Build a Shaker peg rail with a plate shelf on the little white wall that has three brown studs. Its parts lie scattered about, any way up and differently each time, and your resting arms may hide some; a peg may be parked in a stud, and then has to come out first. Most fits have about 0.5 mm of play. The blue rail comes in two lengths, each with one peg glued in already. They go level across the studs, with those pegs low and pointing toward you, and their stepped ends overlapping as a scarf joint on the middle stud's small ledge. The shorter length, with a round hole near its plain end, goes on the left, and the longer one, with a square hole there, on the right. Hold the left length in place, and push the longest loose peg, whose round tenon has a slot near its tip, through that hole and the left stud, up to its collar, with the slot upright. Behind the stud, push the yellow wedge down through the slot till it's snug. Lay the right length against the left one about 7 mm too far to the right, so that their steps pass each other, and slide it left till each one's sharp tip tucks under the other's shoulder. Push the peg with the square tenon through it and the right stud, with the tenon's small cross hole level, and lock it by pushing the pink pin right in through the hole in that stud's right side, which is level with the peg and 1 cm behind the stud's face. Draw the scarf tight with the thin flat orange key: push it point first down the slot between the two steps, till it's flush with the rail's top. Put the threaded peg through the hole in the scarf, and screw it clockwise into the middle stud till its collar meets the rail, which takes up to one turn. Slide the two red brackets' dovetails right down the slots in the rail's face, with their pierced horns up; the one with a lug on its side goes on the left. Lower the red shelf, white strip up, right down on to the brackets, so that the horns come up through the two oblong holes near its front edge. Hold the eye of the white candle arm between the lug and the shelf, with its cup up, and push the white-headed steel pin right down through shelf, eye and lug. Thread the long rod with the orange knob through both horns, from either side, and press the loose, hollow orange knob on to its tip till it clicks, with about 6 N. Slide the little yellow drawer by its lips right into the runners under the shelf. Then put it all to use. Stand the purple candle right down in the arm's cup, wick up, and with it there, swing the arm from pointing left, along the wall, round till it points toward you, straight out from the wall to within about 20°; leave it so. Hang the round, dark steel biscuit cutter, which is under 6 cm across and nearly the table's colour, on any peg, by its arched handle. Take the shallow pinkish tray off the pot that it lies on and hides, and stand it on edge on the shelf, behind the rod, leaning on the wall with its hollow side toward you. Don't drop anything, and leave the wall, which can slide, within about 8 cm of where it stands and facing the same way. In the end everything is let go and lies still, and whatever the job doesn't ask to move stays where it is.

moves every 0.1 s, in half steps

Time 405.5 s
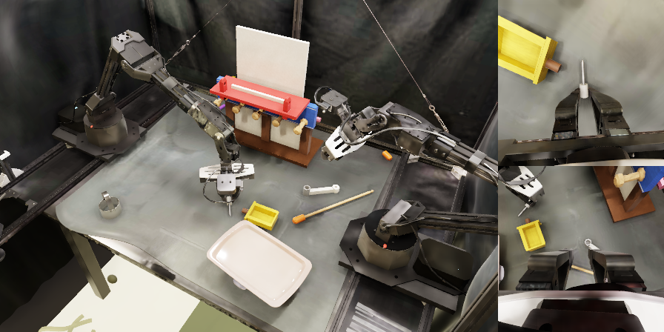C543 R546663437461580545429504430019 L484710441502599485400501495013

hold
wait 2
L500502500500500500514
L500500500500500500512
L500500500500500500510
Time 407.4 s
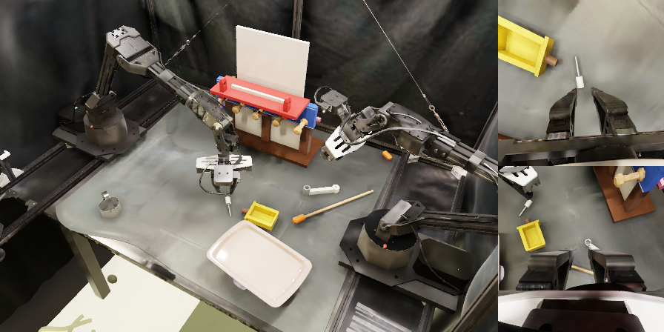C543 R546663437461580545429504430019 L481703443498599487400498496024

L516474503497496494500
L517474502497496492500
L514478502497496494500
L510486501
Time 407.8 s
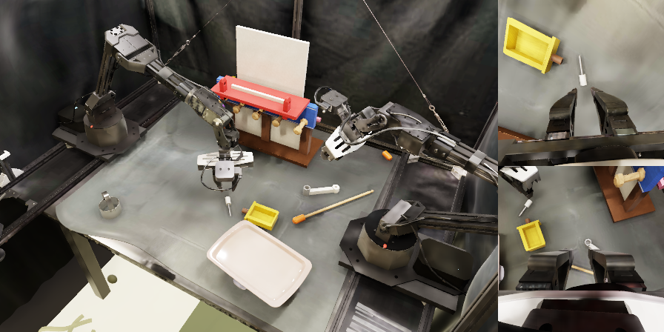C543 R546663437461580545429504430019 L483700443501599485400500495024

L504496501
hold
hold
hold
L508494500500490497516
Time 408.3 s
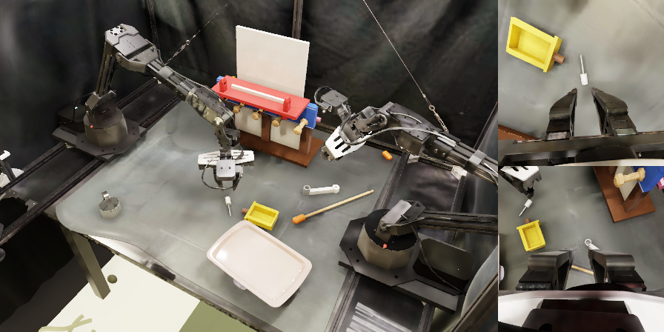C543 R546663437461580545429504430019 L484699443501599485400500494027

L518486500500480494516
L537480504501464487510
L550474507502450483500
L569480516504436477500
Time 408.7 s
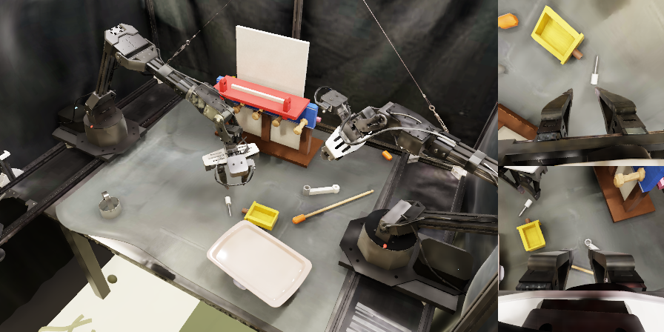C543 R546663437461580545429504430019 L490696445512599488406507467039

L579484523506428473500
L588494525501426469500
L589508524498426469500
L590514517491428468500
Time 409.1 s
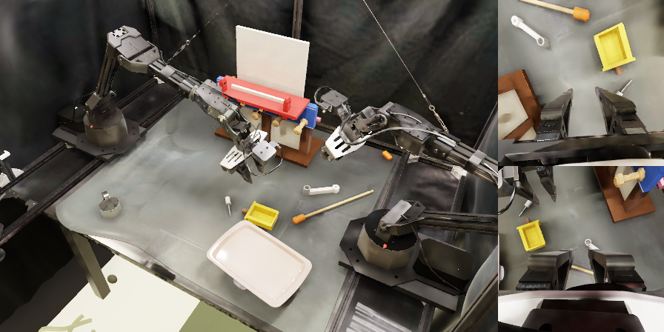C543 R546663437461580545429504430019 L506692449535594497436521426039

L590510508485428465500
L591506501477430463500
L589502494473434462500
L586504491470442462500
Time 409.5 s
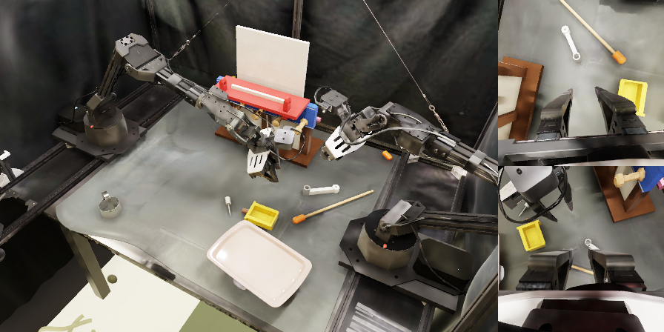C543 R546663437461580545429504430019 L521689450555583503483515403039

L582506490471448463500
L573518496478460467500
L564528501489470471500
L548540506498484482500
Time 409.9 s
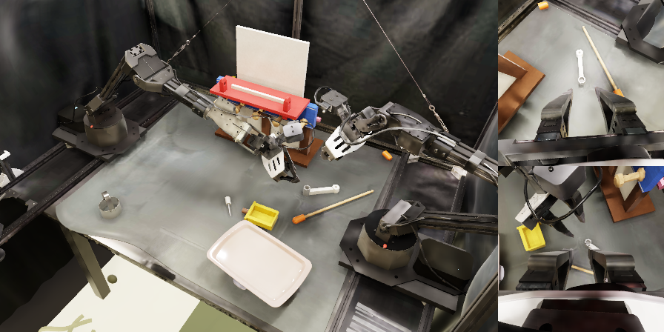C543 R546663437461580545429504430019 L533690450569572508511500401039

L536546508502494491500
L523548504
L517546508
L509536505506502503500
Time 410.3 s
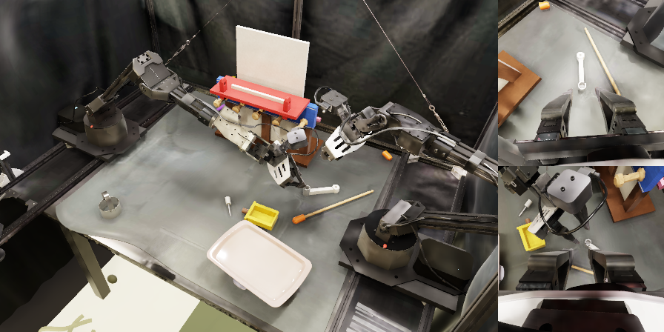C543 R546663437461580545429504430019 L536695450571570509513499401039

L504522504
L501518501
L500518503
L499518501
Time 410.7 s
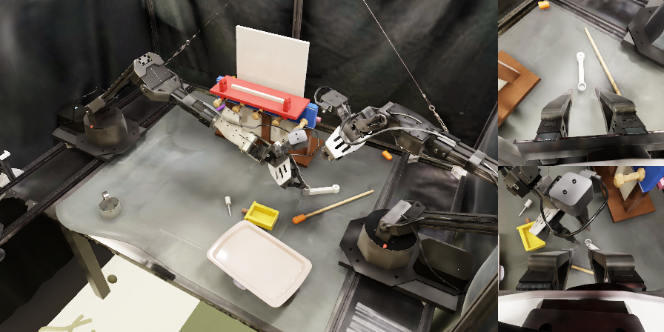C543 R546663437461580545429504430019 L537696450571570509513500401039

L499518501
L499514501
L499508501
hold
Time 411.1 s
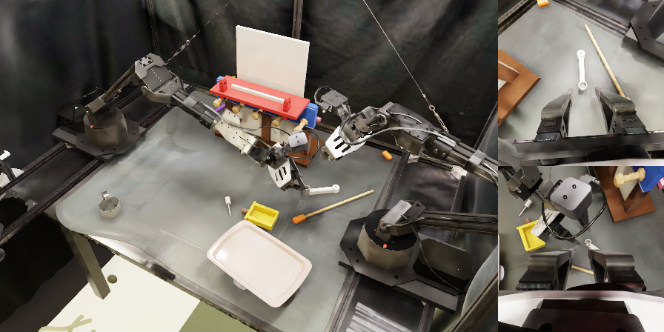C543 R546663437461580545429504430019 L537698450570570510513501401039

hold
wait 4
L503508500
L504514501
L507512501
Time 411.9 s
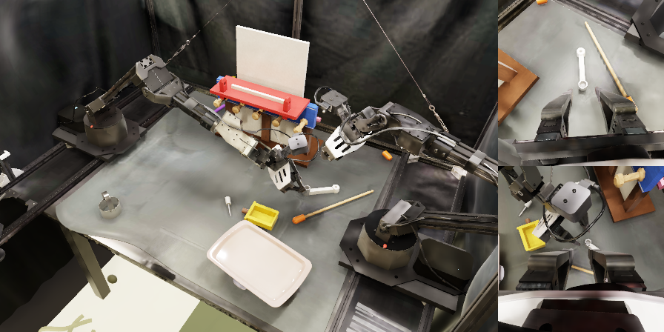C543 R546663437461580545429504430019 L537700450570571510512502401039

L510508501
L511506502498500496500
L510506501
L511504502
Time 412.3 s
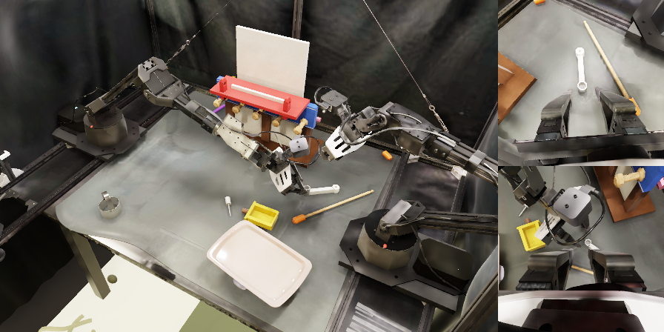C543 R546663437461580545429504430019 L538702450571570510511503401039

L510510504
L510504504
L511504502
L513504504
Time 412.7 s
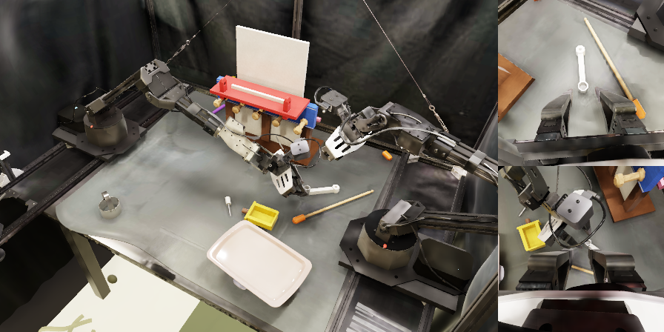C543 R546663437461580545429504430019 L539704451570570510511503401039

L511500502
L511500502
L513504501
L513502501
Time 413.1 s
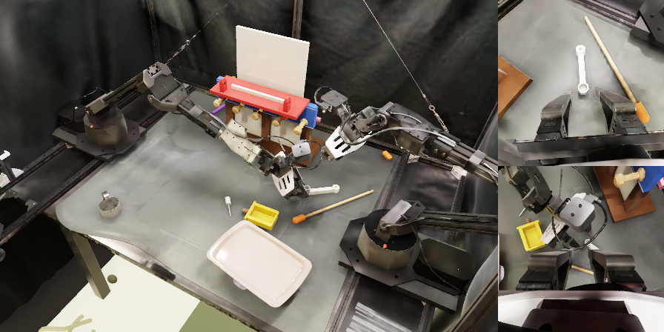C543 R546663437461580545429504430019 L540706451571570510511502401039

L509500502
L509496502
L507496501
L507496501
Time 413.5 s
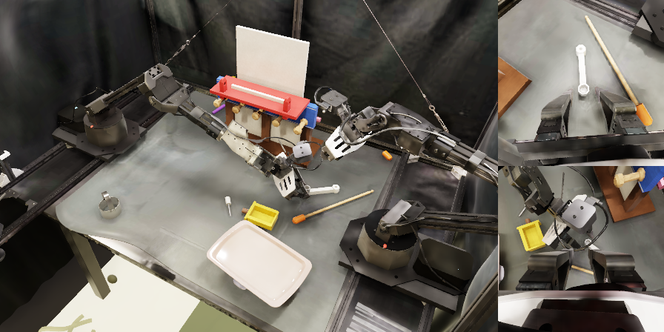C543 R546663437461580545429504430019 L541707451571570510511502401039

L507496501
L506494500
L503494500
L506492500
L506492500
